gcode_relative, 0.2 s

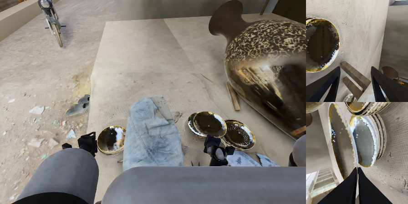R 474 -275 164, 83 -24 -50, -48 15 -86, 2. L 424 371 253, 90 0 -44, 44 0 90, 49. Base. Camera 62 61 901, 69 0 -72, 0 -100 0

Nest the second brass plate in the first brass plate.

T1 G91 G1 X0.0 Y0.0 Z0.0 A0.0 B0.0 C0.0 S0.0
T2 G91 G1 X0.0 Y0.0 Z0.0 A0.0 B0.0 C0.0 S50.8
M100 (base) -1.1 -9.9 1.0
